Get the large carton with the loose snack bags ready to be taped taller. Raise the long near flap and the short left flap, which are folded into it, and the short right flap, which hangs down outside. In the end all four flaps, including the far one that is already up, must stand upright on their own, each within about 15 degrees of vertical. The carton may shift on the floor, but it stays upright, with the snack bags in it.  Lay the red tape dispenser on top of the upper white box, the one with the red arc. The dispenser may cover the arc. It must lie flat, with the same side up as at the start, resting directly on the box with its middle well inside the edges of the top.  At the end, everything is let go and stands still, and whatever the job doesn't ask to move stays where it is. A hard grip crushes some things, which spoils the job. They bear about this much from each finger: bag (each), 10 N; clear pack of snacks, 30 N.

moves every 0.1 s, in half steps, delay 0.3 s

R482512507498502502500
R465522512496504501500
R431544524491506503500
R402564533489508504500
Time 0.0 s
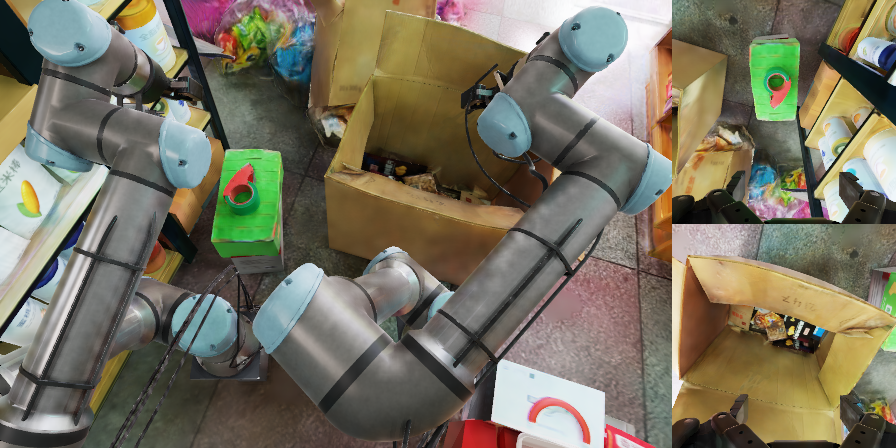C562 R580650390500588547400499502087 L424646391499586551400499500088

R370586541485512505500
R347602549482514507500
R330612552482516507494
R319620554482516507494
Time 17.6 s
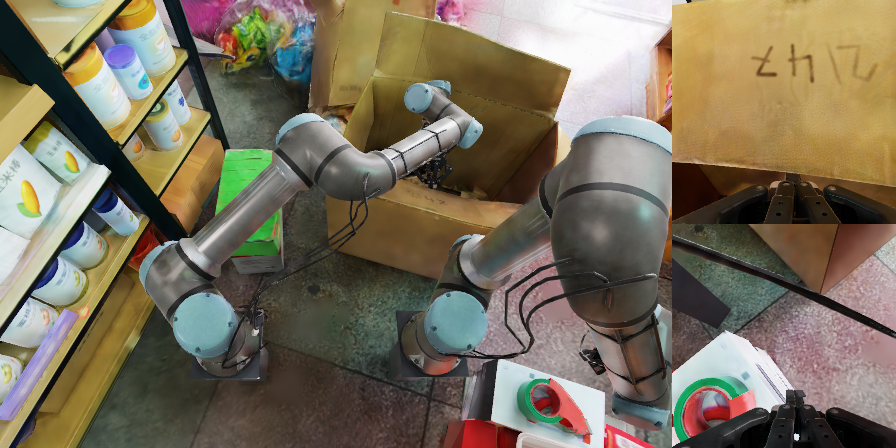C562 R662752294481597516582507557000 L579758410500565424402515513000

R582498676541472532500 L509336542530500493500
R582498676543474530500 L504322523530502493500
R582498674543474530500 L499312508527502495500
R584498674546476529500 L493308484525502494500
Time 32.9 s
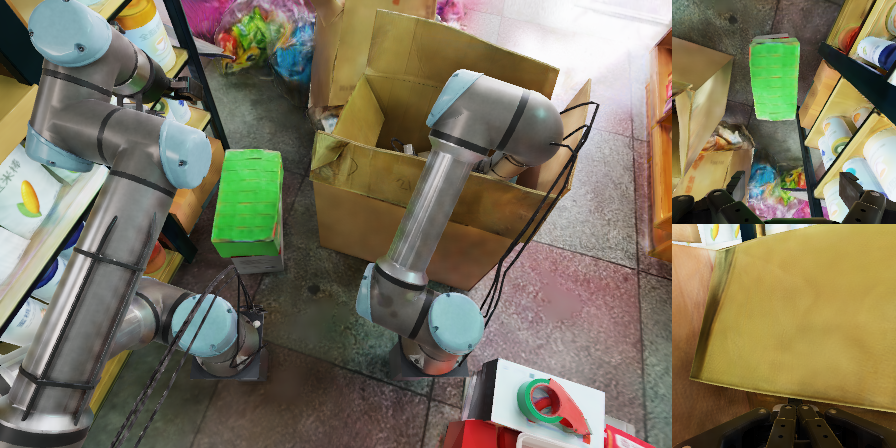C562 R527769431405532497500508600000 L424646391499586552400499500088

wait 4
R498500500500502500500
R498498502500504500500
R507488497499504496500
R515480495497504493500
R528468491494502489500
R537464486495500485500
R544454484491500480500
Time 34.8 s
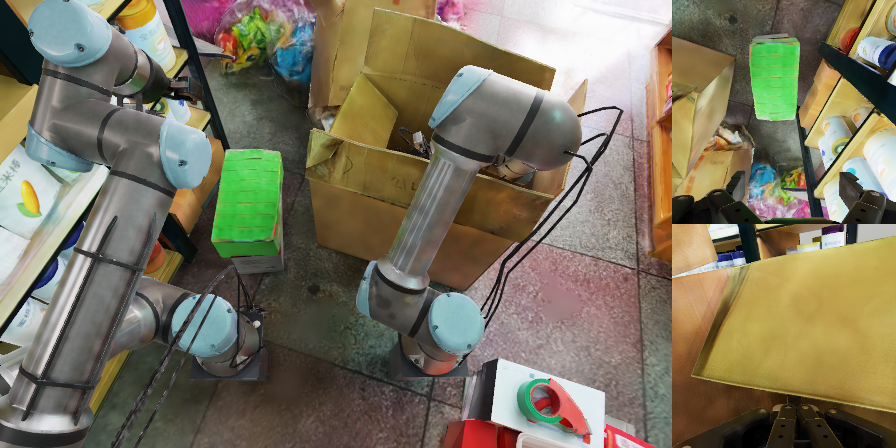C562 R539753426414551493502516599000 L424646391499586552400499500088

R534366482481498458500
R519362487485500461500
R508360491490502468500
R491352496493504470500
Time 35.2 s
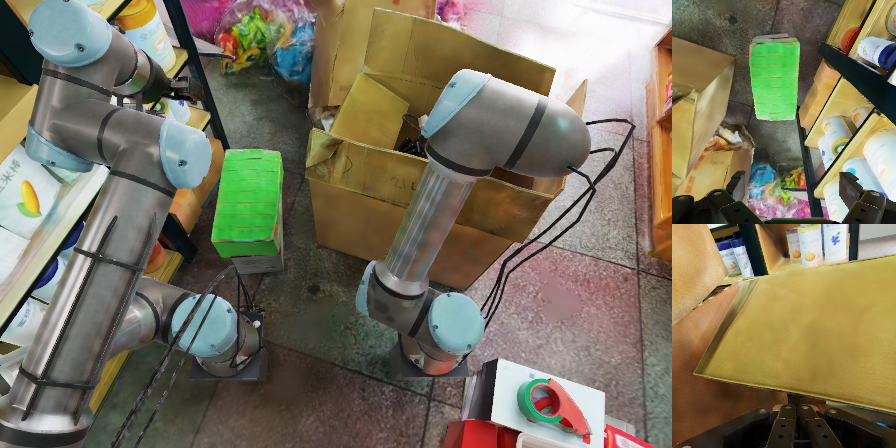C562 R544740424423562489504523597000 L424646391499586552400499500088

R477346502497506473500
R458344509496506475500
R445344514498506475500
R425350521498506475500
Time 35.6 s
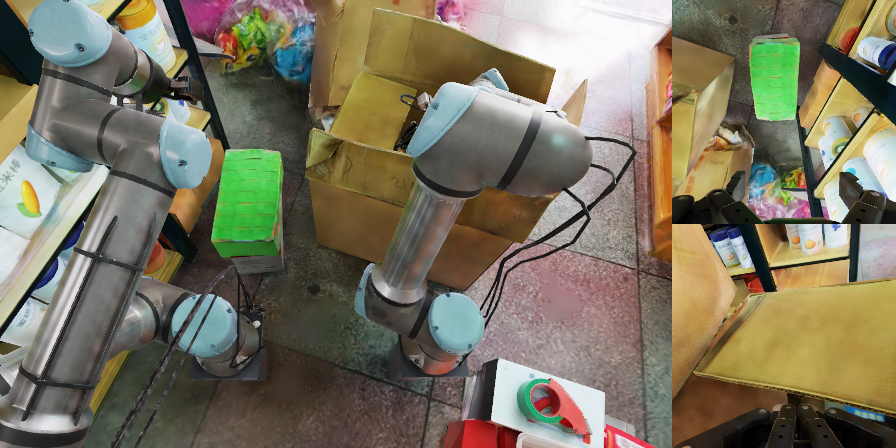C562 R544721423433573486509526596000 L424646391499586552400499500088

R412358525498506475500
R399372530500506476500
R390384533500506476500
R388400534500506478500
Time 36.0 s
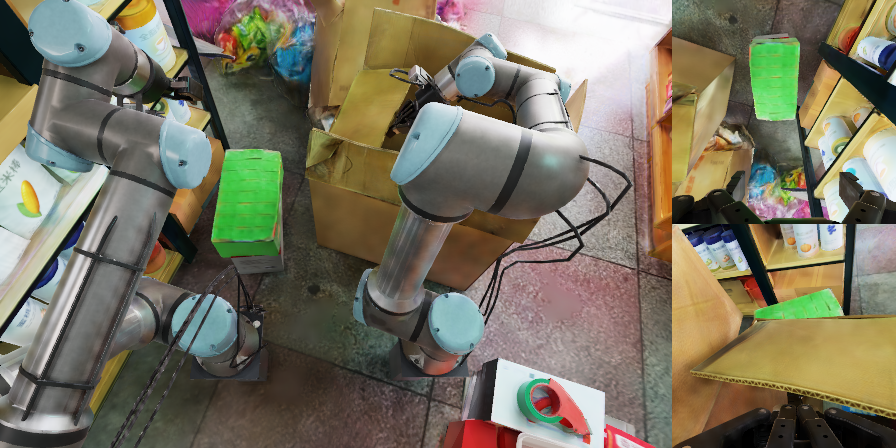C562 R537705425439578487513526596000 L424646391499586552400499500088

R388414534500506478500
R392432535500504480500
R396444536502504480500
R400460537501504482500
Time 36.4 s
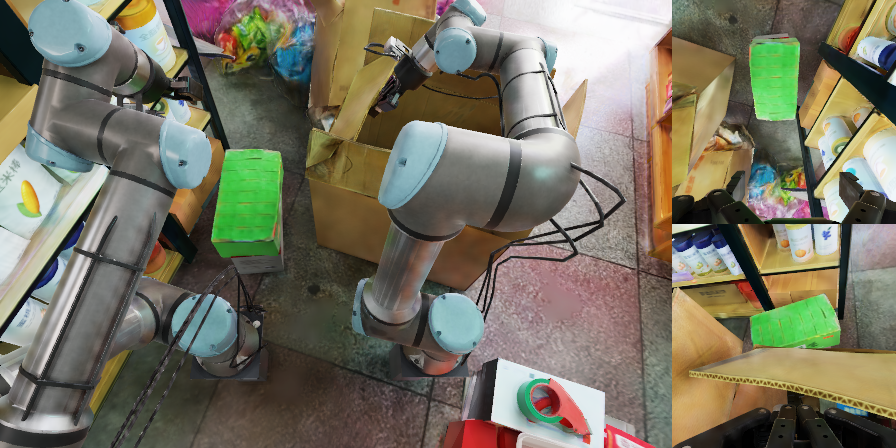C562 R524691429446584488518525595000 L424646391499586552400499500088

R402470535501504482500
R413480533501504486500
R424488529500502488500
R463482516500502490500
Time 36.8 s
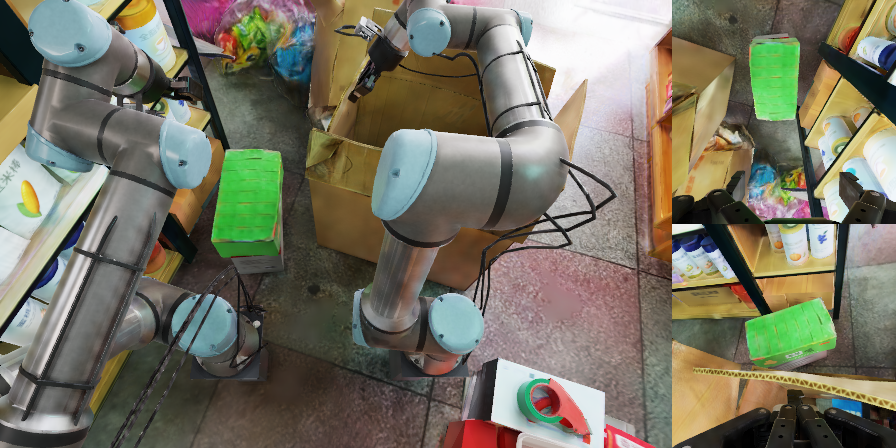C562 R510684434454588489522523595000 L424646391499586552400499500088

R497476504499502494500
R523448494501502496540
R537424488500500498540
R537390488500500498540
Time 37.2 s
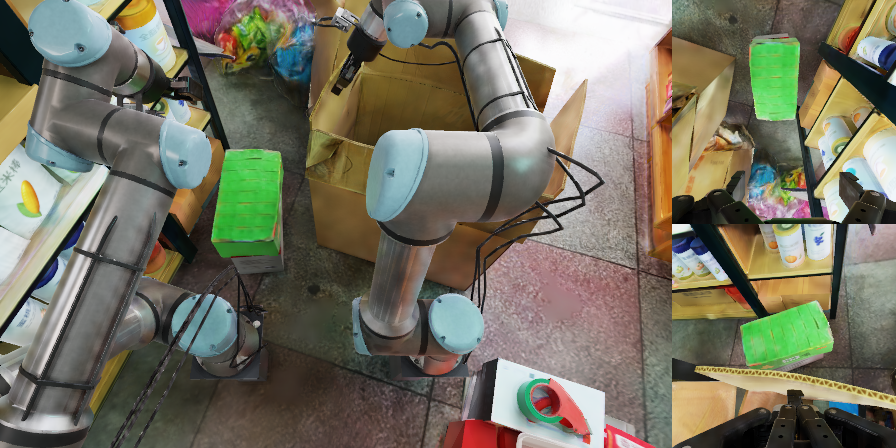C562 R503683436457590490523522595000 L424646391499586552400499500088

R530366491500500498540
R521372494500500498540
R515382497500500500540
R511416498500500500540
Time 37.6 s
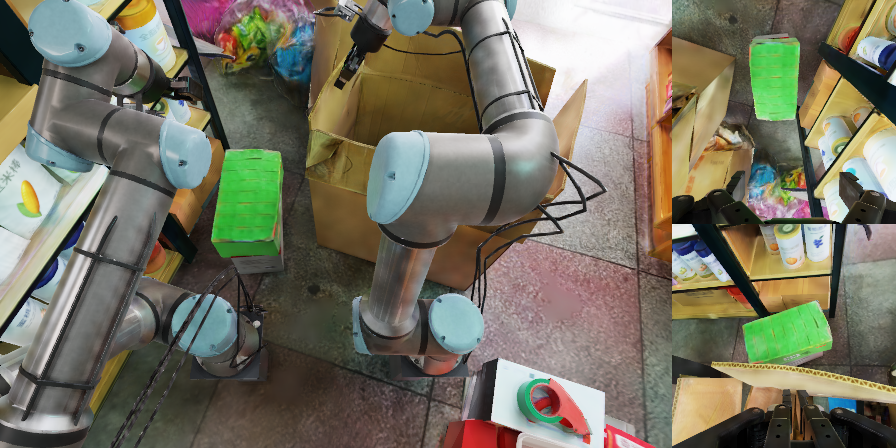C562 R507671435458590490523522595030 L424646391499586552400499500088

R506446499500500500540
R504472499500500500540
R504488501500500500531
R504496501500500500517
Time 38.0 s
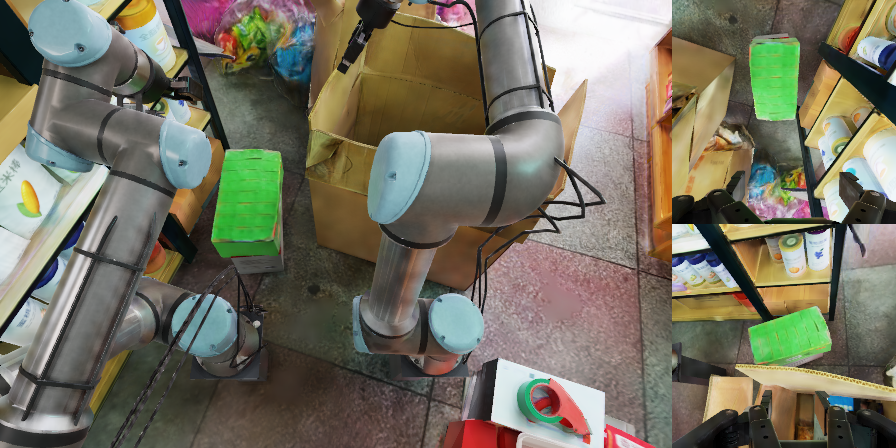C562 R508659434458590490523522595063 L424646391499586552400499500088

R504498501500502500508
R504500501500502498505
hold
hold
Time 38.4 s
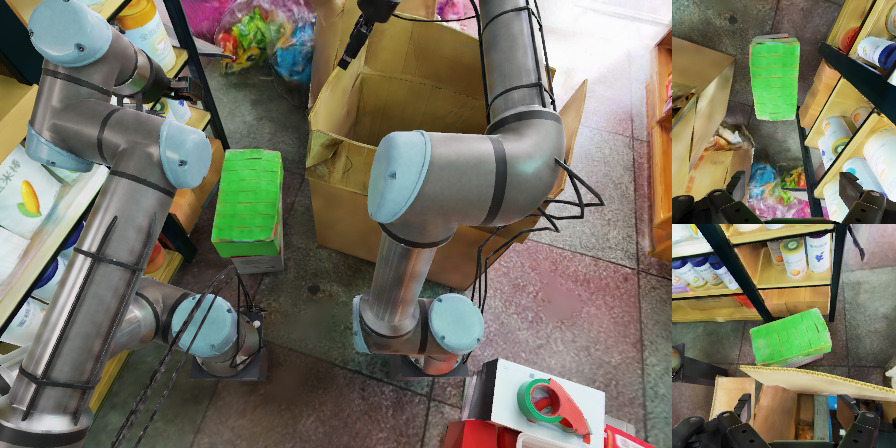C562 R508658434458590490523522595086 L424646391499586552400499500088

hold
hold
hold
hold
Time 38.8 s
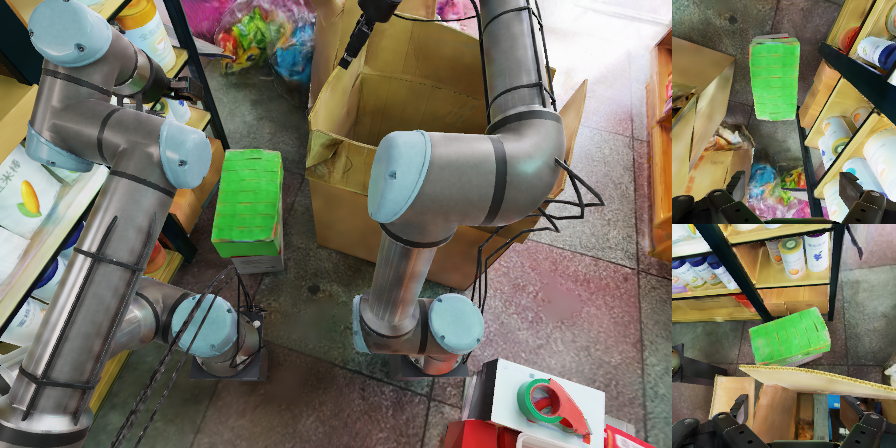C562 R509658434458590490524522595087 L424646391499586552400499500088

hold
hold
hold
hold
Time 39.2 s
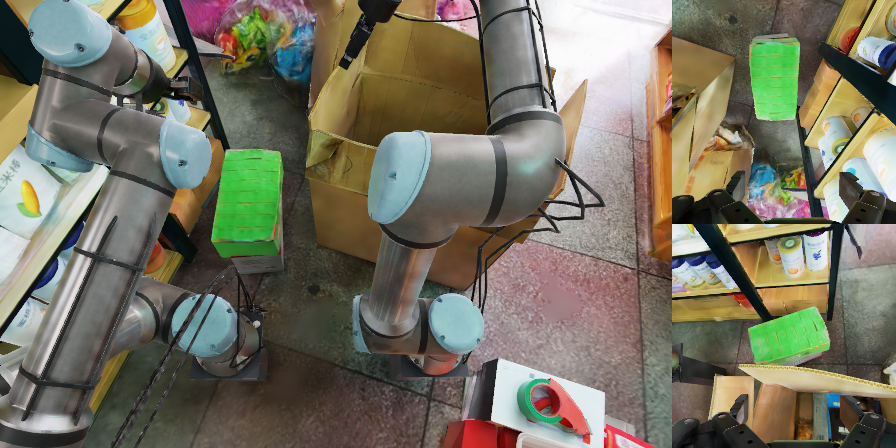C562 R509658434458590490524521595087 L424646391499586552400499500088

hold
hold
hold
hold
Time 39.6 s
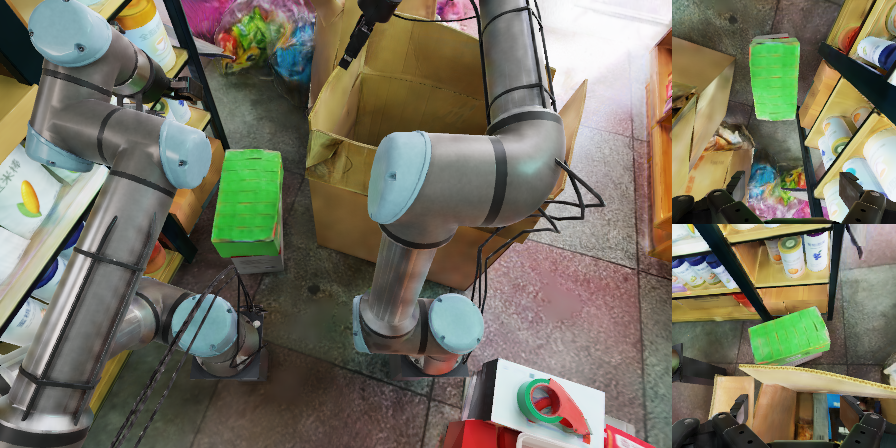C562 R509658434458590490524521595087 L424646391499586552400499500088

hold
hold
hold
hold
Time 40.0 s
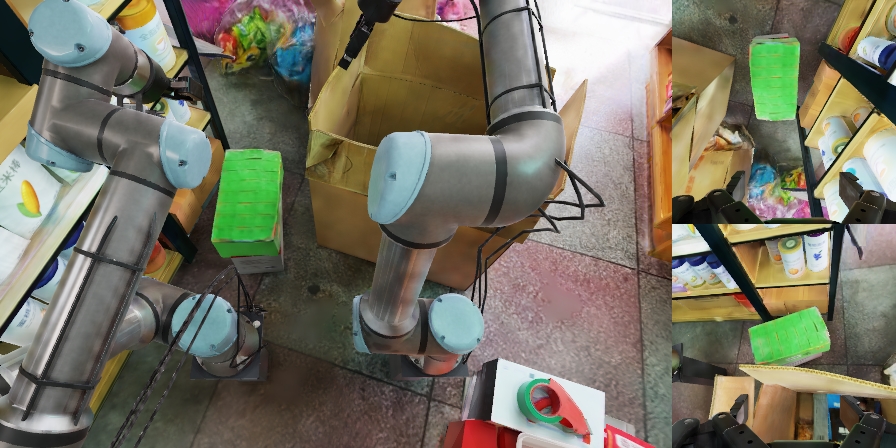C562 R509658434458590490524522595087 L424646391499586552400499500088

done
